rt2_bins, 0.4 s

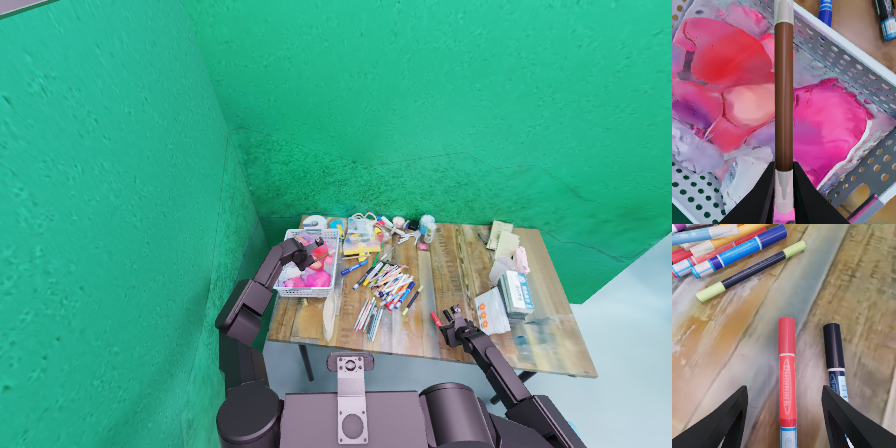R 378 -371 75, 67 21 -71, 31 -95 0, 51. L 623 146 155, 30 -23 -92, -83 -54 -14, 12. Camera -128 11 1171, 69 1 -73, -1 -100 -3

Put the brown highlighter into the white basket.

0 128 128 128 128 128 128 123 127 142 105 128 132 129 255
